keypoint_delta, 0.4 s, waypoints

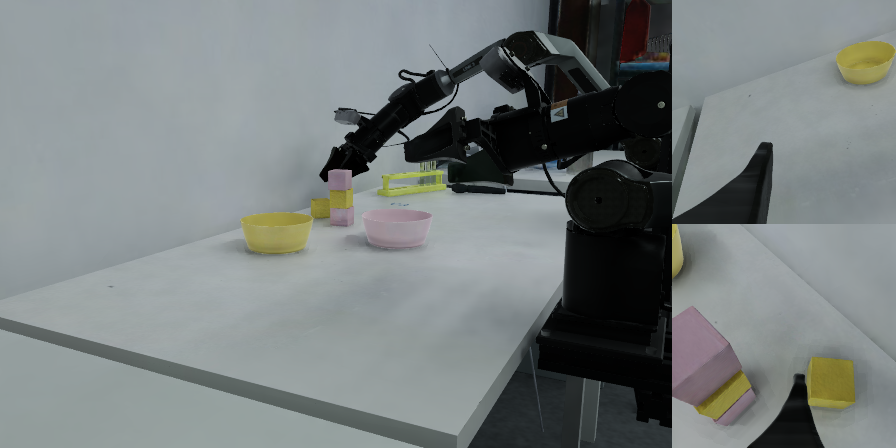R -8 163 1271, -69 66 -30, -39 1 92, 59. L 115 73 710, -82 28 50, 57 30 76, 100. Camera 245, 0 20 98, 100 0 0

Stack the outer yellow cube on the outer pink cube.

R507529503504500495497500502 L500500500
